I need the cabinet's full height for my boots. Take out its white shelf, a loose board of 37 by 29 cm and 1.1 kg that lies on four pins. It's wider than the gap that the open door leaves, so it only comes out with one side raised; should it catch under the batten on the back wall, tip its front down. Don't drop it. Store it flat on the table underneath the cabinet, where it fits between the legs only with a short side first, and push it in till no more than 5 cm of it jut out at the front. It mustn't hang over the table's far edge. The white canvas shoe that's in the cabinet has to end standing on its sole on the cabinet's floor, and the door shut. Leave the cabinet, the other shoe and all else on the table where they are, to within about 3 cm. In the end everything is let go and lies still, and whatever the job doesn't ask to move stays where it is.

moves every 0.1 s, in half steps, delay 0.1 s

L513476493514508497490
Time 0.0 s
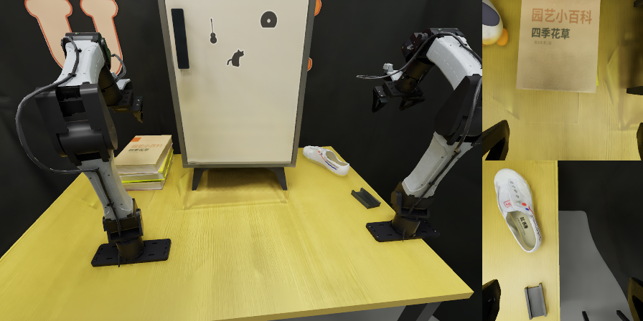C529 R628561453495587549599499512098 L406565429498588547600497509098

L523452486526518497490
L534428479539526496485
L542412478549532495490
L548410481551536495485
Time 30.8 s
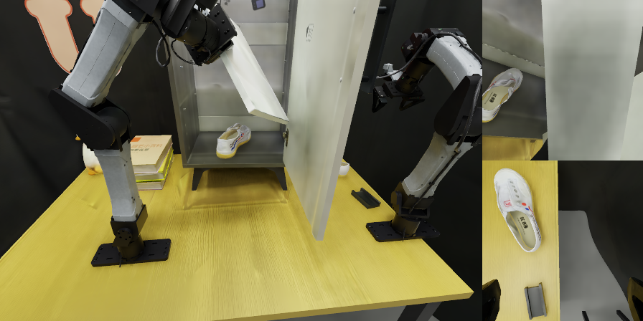C529 R628561453495587549599499512098 L491512400538528588579440485016

L423498486513490493490
L430506497511490495490
L439520504510490497490
L449540505504494502490
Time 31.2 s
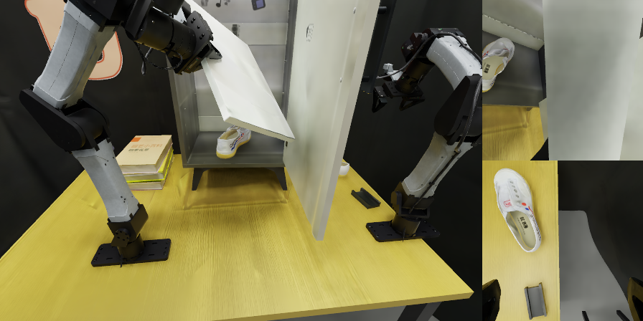C529 R628561453495587549599499512098 L485517392553534577572433480016

L463552504496500502490
L476560504490498503490
L485566505485498505490
L490564503483496506490
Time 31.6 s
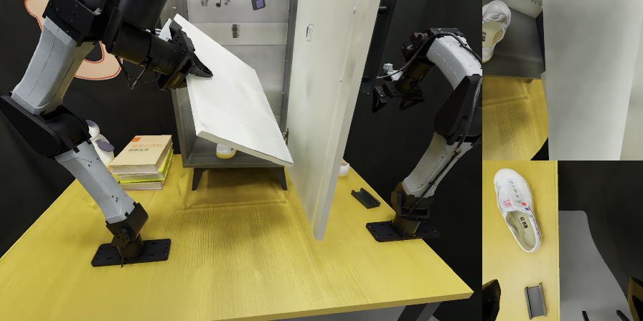C529 R628561453495587549599499512098 L482528386565546561568429480016

L490560501481496506490
L491550493480496502490
L487546489478496500490
L488540483478496498490
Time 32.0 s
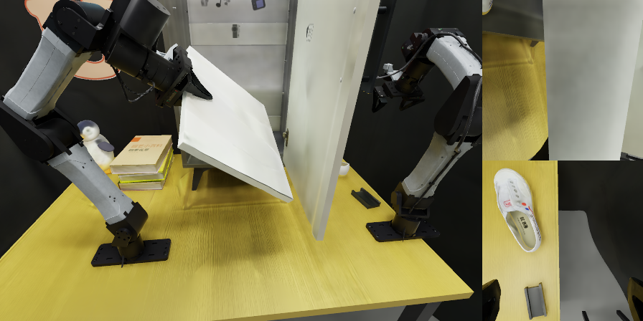C529 R628561453495587549599499512098 L482538378570558542567427487016

L488538479478498496490
L490540477478498496490
L495542473478500494490
L502556480485498490490
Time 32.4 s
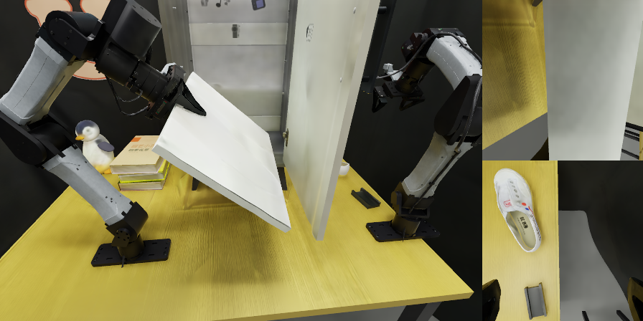C529 R628561453495587549599499512098 L479544369574563523565424496016

L507570489491496489490
L506564505499490494490
L504572517506486499490
L510576523509482495490
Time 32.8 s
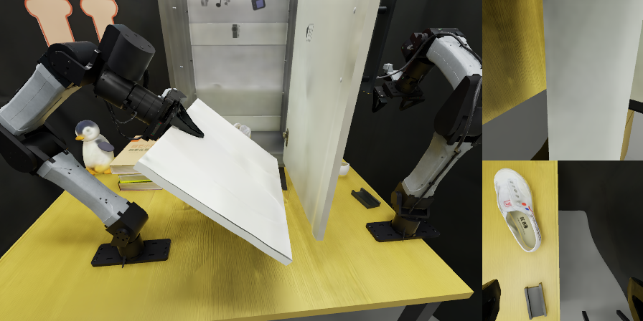C529 R628561453495587549599499512098 L479555362578561511562421500016

L514578525511482491490
L513584531513480493490
L518586540515478493490
L520576544515478495490
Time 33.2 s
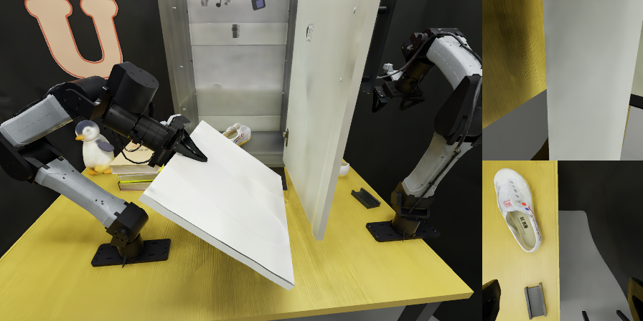C529 R628561453495587549599499512098 L481569361581557509558418500016

L524572547515478495490
L525568551515478495490
L525562549517480496490
L516542544516482498490
